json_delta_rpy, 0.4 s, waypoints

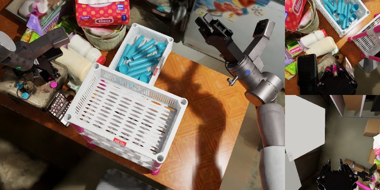R 604 51 442, 19 85 48, 19 45 -87, 29. L 386 436 194, 27 -20 -94, -59 -80 0, 12. Camera 172 17 1018, 30 14 -94, 43 -90 0

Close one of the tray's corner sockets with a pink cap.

{"right": {"position": {"x": -0.6, "y": 0.1, "z": 0.1}, "rotation": {"roll": 0.2, "pitch": 0.0, "yaw": -0.1}, "grip": 0.42}, "left": {"position": {"x": 0.0, "y": 1.4, "z": 6.2}, "rotation": {"roll": -0.4, "pitch": -0.1, "yaw": 0.4}, "grip": 0.00}}
